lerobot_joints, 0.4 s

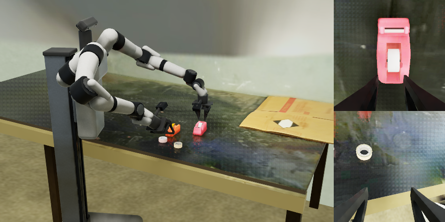R joints -40 70 -75 -131 35 18 10, 370 -67 134, 55 54 -64, 80 -55 23, 53. L joints -46 44 -48 -75 -26 -1 -73, 518 282 76, 0 0 -100, -96 29 0, 33. Camera 552 -1685 830, -11 93 -34, 99 12 0
{"right_j1.pos": -40.1, "right_j2.pos": 69.6, "right_j3.pos": -74.9, "right_j4.pos": -131.1, "right_j5.pos": 35.2, "right_j6.pos": 18.0, "right_j7.pos": 10.2, "right_grip.pos": 59, "left_j1.pos": -45.7, "left_j2.pos": 43.7, "left_j3.pos": -47.8, "left_j4.pos": -75.4, "left_j5.pos": -26.4, "left_j6.pos": -1.0, "left_j7.pos": -73.5, "left_grip.pos": 36}

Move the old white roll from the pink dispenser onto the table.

{"right_j1.pos": -40.1, "right_j2.pos": 69.6, "right_j3.pos": -74.9, "right_j4.pos": -131.1, "right_j5.pos": 35.2, "right_j6.pos": 18.0, "right_j7.pos": 10.2, "right_grip.pos": 60, "left_j1.pos": -45.0, "left_j2.pos": 43.4, "left_j3.pos": -48.4, "left_j4.pos": -75.8, "left_j5.pos": -26.9, "left_j6.pos": 0.1, "left_j7.pos": -72.8, "left_grip.pos": 35}
